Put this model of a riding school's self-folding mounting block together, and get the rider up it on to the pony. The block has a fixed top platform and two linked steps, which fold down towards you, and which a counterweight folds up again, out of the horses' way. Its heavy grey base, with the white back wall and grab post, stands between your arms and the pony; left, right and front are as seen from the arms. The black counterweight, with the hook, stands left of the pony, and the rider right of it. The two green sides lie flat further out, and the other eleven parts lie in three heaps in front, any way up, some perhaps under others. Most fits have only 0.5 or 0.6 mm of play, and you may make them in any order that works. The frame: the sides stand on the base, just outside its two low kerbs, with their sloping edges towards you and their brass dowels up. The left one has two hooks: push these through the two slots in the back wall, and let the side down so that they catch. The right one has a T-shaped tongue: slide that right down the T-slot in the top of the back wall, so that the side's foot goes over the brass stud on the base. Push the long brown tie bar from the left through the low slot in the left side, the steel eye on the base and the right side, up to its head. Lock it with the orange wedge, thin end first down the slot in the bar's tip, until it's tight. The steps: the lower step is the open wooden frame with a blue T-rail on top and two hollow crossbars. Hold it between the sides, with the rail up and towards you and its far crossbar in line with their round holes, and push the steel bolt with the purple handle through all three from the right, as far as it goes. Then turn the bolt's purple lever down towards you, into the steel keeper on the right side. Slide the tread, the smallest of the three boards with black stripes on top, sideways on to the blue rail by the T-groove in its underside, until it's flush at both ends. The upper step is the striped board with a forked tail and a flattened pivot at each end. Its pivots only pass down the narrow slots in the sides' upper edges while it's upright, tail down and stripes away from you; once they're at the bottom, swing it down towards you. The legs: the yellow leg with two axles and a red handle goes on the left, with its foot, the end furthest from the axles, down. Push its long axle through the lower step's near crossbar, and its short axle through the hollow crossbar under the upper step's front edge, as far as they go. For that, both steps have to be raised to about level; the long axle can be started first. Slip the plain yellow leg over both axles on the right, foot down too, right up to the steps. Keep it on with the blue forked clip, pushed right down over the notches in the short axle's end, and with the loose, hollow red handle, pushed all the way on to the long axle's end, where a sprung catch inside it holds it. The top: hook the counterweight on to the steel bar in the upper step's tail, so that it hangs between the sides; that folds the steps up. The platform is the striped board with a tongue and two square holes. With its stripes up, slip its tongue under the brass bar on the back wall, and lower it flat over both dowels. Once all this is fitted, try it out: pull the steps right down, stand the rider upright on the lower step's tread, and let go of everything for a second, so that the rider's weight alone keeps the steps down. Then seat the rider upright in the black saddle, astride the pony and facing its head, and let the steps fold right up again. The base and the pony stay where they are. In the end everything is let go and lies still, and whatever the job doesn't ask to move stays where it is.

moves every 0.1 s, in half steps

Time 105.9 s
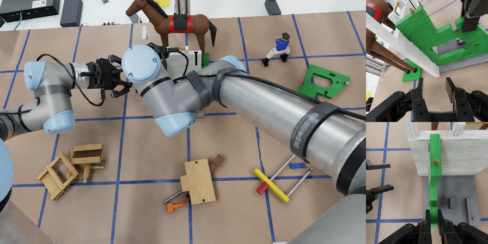C565 R477666354499594535600500502013 L456669372571560537502551414039

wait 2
R501502502
R501504502
R501506502
R501506502
R501508502
R501508502
R501510502
R501510502
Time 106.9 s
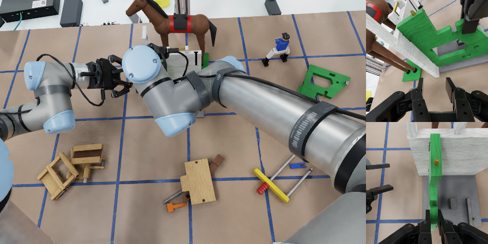C565 R477667354499594535600500503013 L456669372571560537502551414039

R502510499
R502510499
R502508499
R502506499
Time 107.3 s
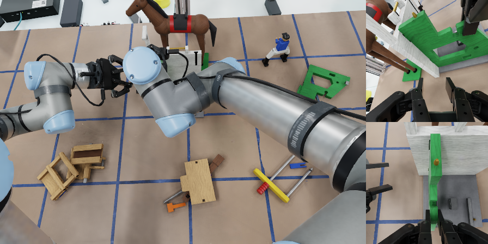C565 R477667354499594535600500503013 L456669372571560537502551414039

R502504499
hold
hold
hold
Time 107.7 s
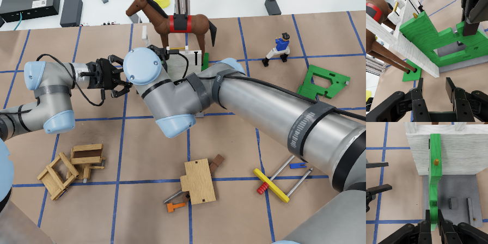C565 R477668354499594535600500503013 L456669372571560537502551414039

hold
R500502500499500498530
R500502500499500498530
R500500500499500498530
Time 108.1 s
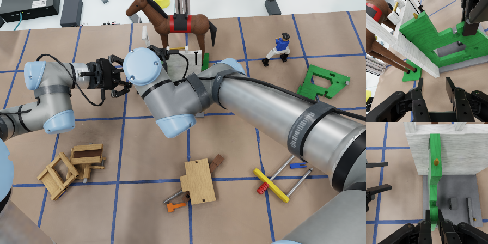C565 R477668354499594535600500502018 L456669372571560537502551414039

R500500500500500500530
R498498501500500500519
hold
hold
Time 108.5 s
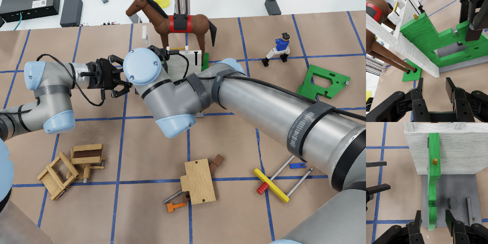C565 R477668354499594535600500502043 L456669372571560537502551414039

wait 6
R500488496
R500478491
R499466487
R500456484
R499460487
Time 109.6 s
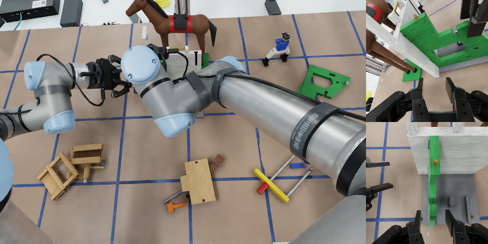C565 R477665353500594534600500502043 L456669372571560537502551414039

R500458488
R501458490
R501454490
R501450490
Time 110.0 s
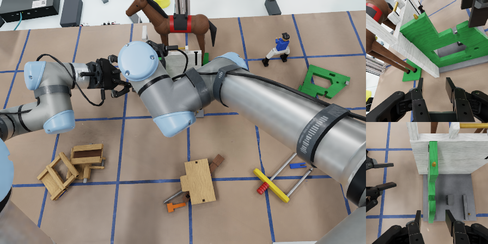C565 R477661352500594534600500502043 L456669372571560537502551414039

R500448491
R500446491
R501456493
R502456495
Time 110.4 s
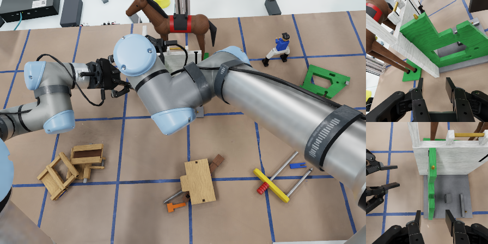C565 R477655351500594534600500502043 L456669372571560537502551414039

R501454497
R502454499
R502462499
R502472499
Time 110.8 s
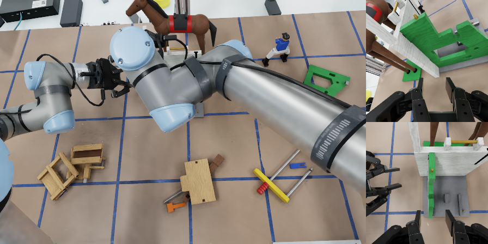C565 R477651350500594534600500502043 L456669372571560537502551414039

R500482500
R500488500
R500492500
R500494500
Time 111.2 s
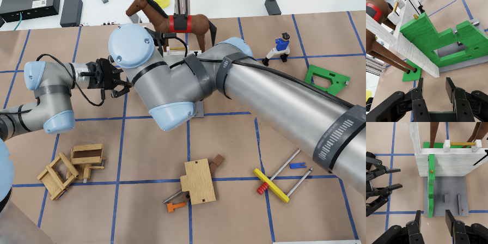C565 R477649350499594534600500502043 L456669372571560537502551414039

R500496500
R500496500
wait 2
R515502510500504500500
R557514536500512500500
R622530574497522499500
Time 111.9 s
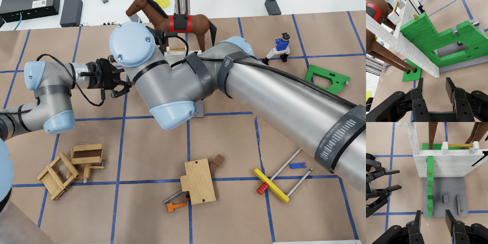C565 R479649352500594535600500501043 L456669372571560537502551414039

R703550611497536499500
R680544596497532499500
R745558612496542500500
R690544581496532500500
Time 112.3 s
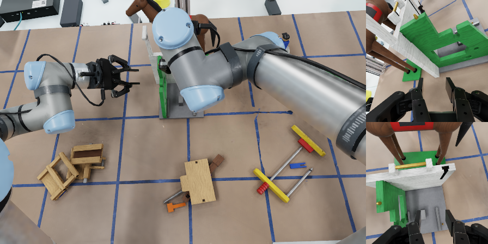C565 R502654364505594533599499487043 L456669372571560537502551414039

R761558592494544501500
R706546567496534500500
R781562571494548501500
R721550550496536500500
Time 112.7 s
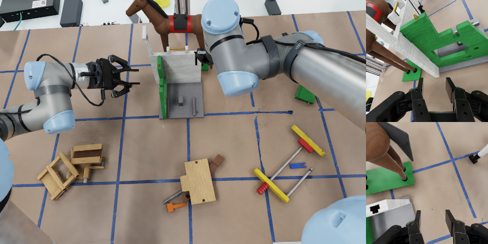C565 R530660374510595530596499471043 L456669372571560537502551414039

R797564546494550501500
R731550530496538500500
R799562517495550503500
R731548507497538502500
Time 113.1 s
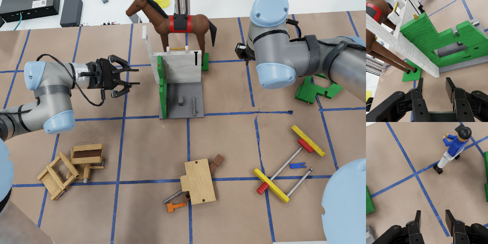C565 R561666379515595526589499454043 L456669372571560537502551414039

R788560489495548503500
R720546483497536502500
R764554463495546503500
R700542467497534502500
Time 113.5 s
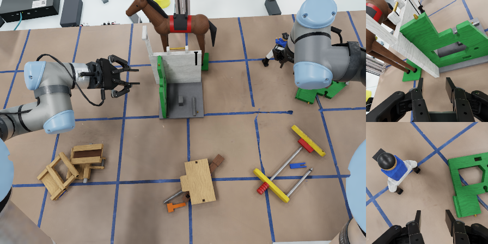C565 R591672377518596522579499439043 L456669372571560537502551414039

R731548450495540503500
R735548436495542503500
R728546428496542505500
R687540436498534504500
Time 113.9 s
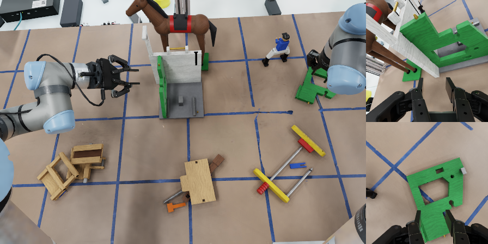C565 R618677371521596517568498426043 L456669372571560537502551414039

R628530451499524503500
R576518468498514501500
R539512483498508501500
R517506490
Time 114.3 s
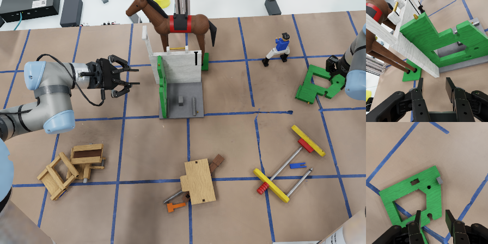C565 R630680367521597515562498421043 L456669372571560537502551414039

R509506495
R504506495
R502504496
R502504496
R501504497
R501504497
R501504497
R502504499
R502504499
R502504499
R502504499
R502504499
R502504499
hold
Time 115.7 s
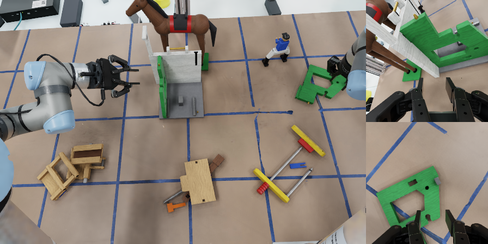C565 R631680366521597514561498421043 L456669372571560537502551414039

hold
hold
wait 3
R501510502502498499508
R504520502503498501507
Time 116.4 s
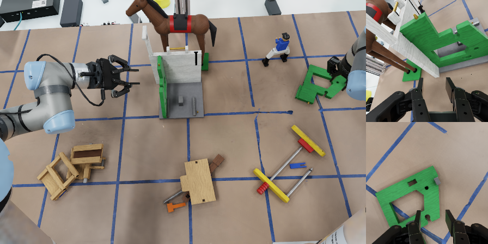C565 R631681366521597514561498421043 L456669372571560537502551414039

R506530503503498501507
R508534502503498501507
R508532502
R506530503
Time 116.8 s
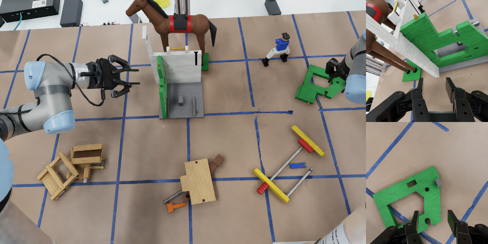C565 R632684367521597515562499422050 L456669372571560537502551414039

R506528503
R506528503
R506526503
R505524502
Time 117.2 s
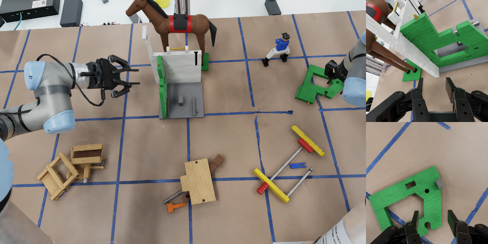C565 R633687367521597516562499422050 L456669372571560537502551414039

R504522502
R504520502
R504520502
R503518501
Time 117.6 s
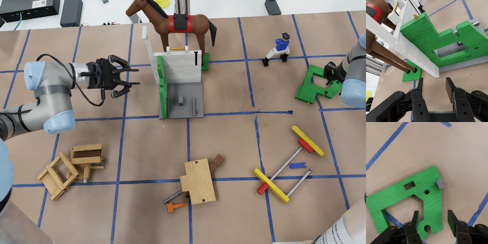C565 R633690367521597516562499422050 L456669372571560537502551414039

R503516501
R503512501
R503512501
R501512502
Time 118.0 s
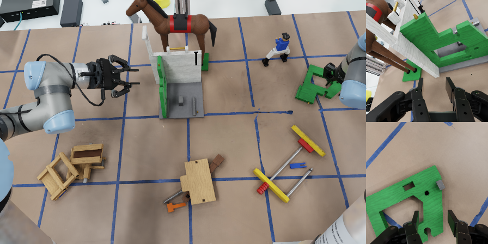C565 R633691368521597516562499422050 L456669372571560537502551414039

R501510502
R501510502
R501508502
R501508502
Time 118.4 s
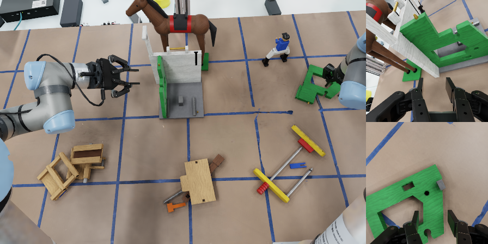C565 R634692368521597515562499422050 L456669372571560537502551414039

R503508501
R504508502
R504508502
R501508502
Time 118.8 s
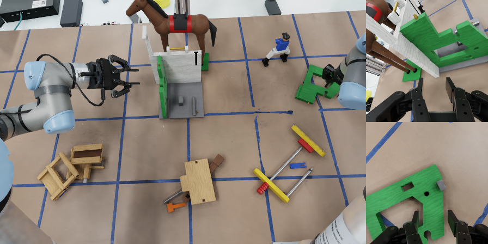C565 R634693368521597515562499422050 L456669372571560537502551414039

R502508503
R501506502
R501504502
hold
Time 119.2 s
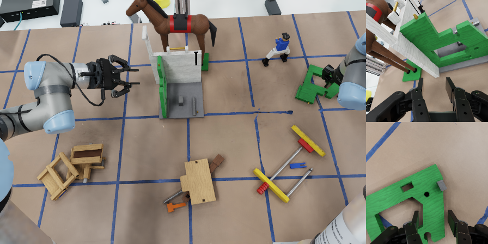C565 R634694368521597515562499422050 L456669372571560537502551414039

hold
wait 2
R500500500500500500460
R500500500500500500460
R500500500500500500460
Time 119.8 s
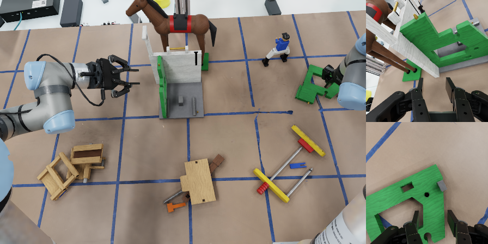C565 R634694368521597516562499422042 L456669372571560537502551414039

hold
R500500500500500500464
R500500500500500500464
R500500500500500500464
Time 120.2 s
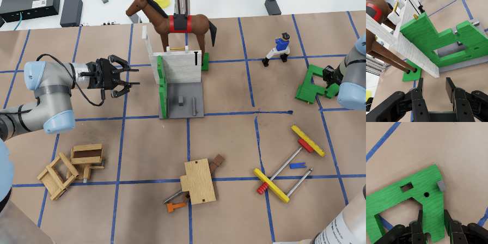C565 R634694368521597516562499422035 L456669372571560537502551414039

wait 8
R500488500
R500476500
R500472500
R501460502
R501456502
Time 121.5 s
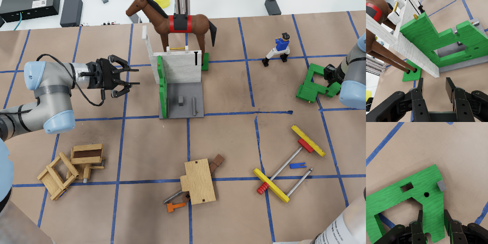C565 R634692368520597515562499422035 L456669372571560537502551414039

R500452500
R500454500
R500456500
R500456500
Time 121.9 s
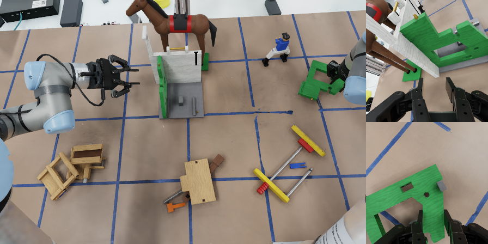C565 R634687368520597515562499422035 L456669372571560537502551414039

R500466500
R500476500
R501484502
R501490502
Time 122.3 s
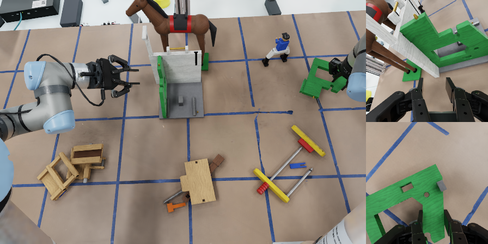C565 R634684368520597515562499422035 L456669372571560537502551414039

R501494502
hold
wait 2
R475498500501500506490
R410494503502502520490
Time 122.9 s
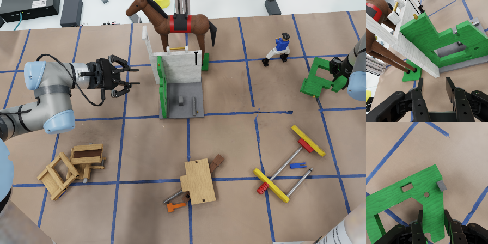C565 R633683368520597516562500422035 L456669372571560537502551414039

R314486500500506541490
R206472484495510565490
R239474482496510558490
R176456456488514571490
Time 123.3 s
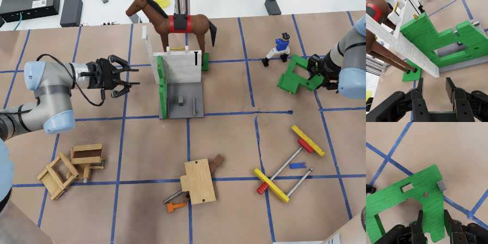C565 R607680368500599515559512420035 L456669372571560537502551414039

R256464459488510553490
R199442431479516565490
R271454441482512549490
R222432411472516560490
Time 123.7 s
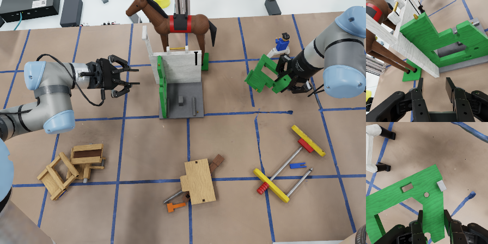C565 R575675362477597510550521416035 L456669372571560537502551414039

R291446427477512545490
R262428405469514552490
R269422396466516549490
R318436414472512539490
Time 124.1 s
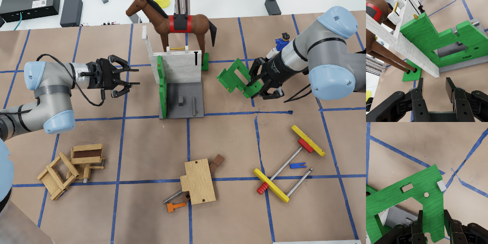C565 R547666352457590501540520411035 L456669372571560537502551414039

R355446426474510531490
R408466451483506519490
R446480469488504511490
R471490482494502506490
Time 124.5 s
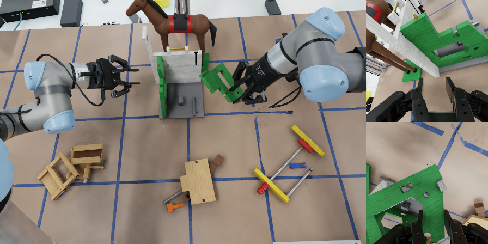C565 R534661345448586495536517408035 L456669372571560537502551414039

R485496490
R492500493
R495502496
R497502495
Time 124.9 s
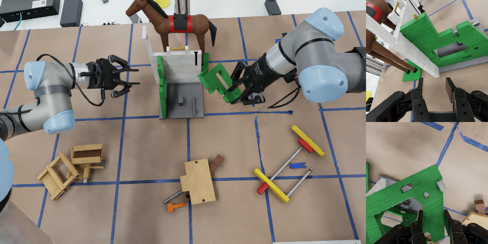C565 R532661344448585495535516408035 L456669372571560537502551414039

R498502497
R498502497
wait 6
R493500499498502504490
R476502495489504513490
R453502490475510525490
R428502486459518541490
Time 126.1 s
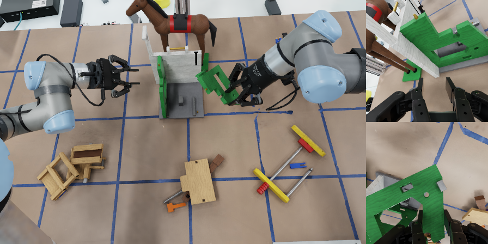C565 R529661343444582492533514407035 L456669372571560537502551414039

R407494490445526554490
R393484498433534565490
R391474514425542570490
R398464530420546573490
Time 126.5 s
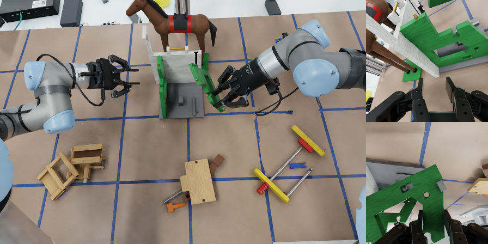C565 R517660342424562482520496402035 L456669372571560537502551414039

R411462550420550570490
R430464563424548564490
R450470565434544554490
R468478557448534538490
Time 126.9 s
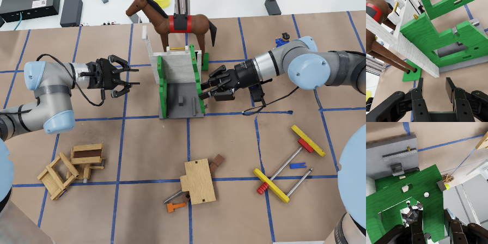C565 R507655348407533483506468405035 L456669372571560537502551414039

R482486542465522524490
R492494527480514514490
R497498515491508508490
R500500509495504503490
